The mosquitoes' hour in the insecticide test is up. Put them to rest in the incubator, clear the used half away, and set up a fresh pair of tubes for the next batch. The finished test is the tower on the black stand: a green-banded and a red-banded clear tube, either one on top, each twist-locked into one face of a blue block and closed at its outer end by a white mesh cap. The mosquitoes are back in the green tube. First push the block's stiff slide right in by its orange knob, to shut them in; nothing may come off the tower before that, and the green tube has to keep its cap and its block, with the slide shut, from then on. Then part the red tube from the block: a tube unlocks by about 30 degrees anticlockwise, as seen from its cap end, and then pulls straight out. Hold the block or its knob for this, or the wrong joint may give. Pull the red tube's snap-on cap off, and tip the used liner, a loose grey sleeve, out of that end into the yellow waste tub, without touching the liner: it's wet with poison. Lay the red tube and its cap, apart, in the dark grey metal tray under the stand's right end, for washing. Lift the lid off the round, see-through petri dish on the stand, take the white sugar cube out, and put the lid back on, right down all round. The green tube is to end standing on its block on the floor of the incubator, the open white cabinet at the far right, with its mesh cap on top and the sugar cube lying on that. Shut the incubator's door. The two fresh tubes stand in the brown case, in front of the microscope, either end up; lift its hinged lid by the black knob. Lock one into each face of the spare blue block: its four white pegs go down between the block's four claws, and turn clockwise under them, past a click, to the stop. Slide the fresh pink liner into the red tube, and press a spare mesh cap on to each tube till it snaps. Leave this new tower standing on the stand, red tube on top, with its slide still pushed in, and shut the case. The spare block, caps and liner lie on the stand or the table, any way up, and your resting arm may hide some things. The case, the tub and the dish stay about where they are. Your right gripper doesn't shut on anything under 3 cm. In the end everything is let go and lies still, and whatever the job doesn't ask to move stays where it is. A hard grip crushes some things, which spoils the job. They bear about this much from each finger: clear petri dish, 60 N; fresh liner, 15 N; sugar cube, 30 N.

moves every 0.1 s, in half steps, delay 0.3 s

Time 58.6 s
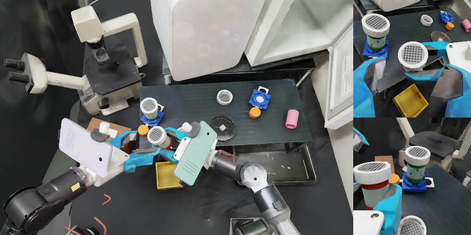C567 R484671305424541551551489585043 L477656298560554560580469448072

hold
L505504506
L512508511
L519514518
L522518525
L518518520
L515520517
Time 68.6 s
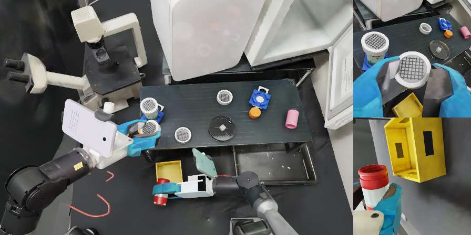C567 R482704267417556504555583490043 L480650305560554558579468448041

R495494497464520510490
R495496494462520510490
R495496494461520512490
R493496496459520511490
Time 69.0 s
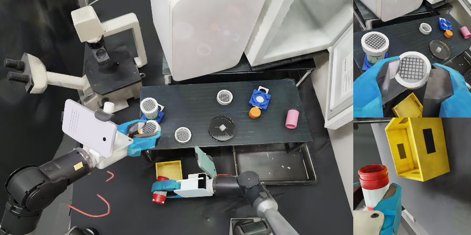C567 R481702269415552505550583477043 L480650305560554558579468448041

R495496497459520511490
R497494498458520512490
R497494498458518512490
R497494498458516512490
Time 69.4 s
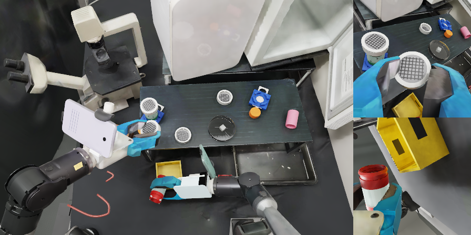C567 R479700270412548505540579454043 L480650305560554558579468448041

R497494498458516512490
R499496497458516512490
R499496497459516514490
R498498499461516512490
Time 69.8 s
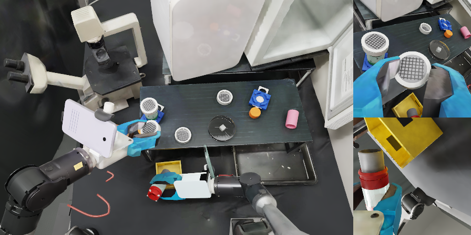C567 R479699272410543505529569433043 L480650305560554558579468448041

R500500500466514508490
R501502498472510505490
R501502491483504503490
R499504487491500503490
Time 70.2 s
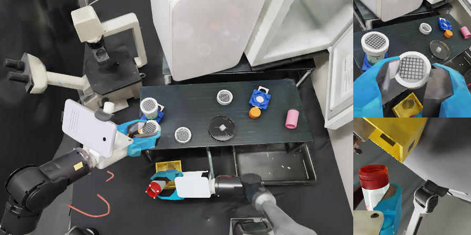C567 R479697274407537506516554417043 L480650305560554558579468448041

R500504486
R500506486
R500506486
R500506486
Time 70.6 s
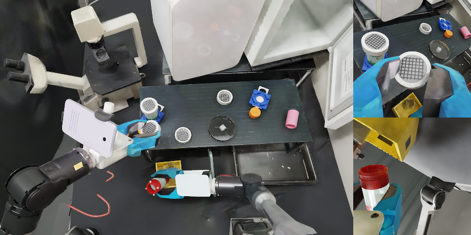C567 R478697274407536506514550414043 L480650305560554558579468448041

R501504488
R500502493
hold
hold
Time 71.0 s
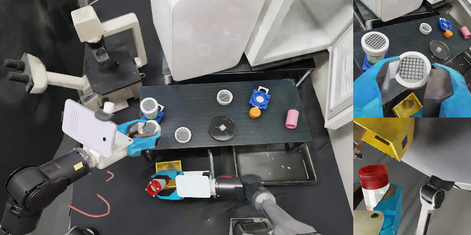C567 R479697273407536505514549414043 L480650305560554558579468448041

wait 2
R498492496
R496484492
R497468491501502496490
R501456488504502493490
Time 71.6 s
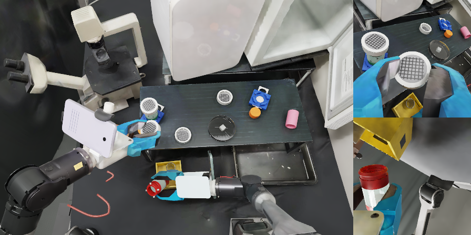C567 R479697272407536505514549414043 L480650305560554558579468448041

R523466506508506484490
R544482520511512476490
R566498535515518467490
R578506541519522462490
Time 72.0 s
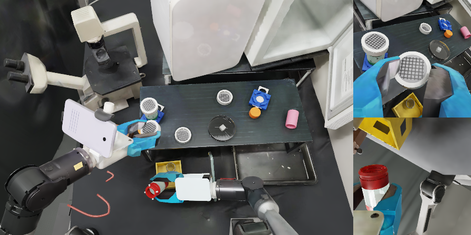C567 R479691270407537505515549414043 L480650305560554558579468448041

R583510544520524460490
R585512546520526460490
R560506536515518474490
R562506537515518474490
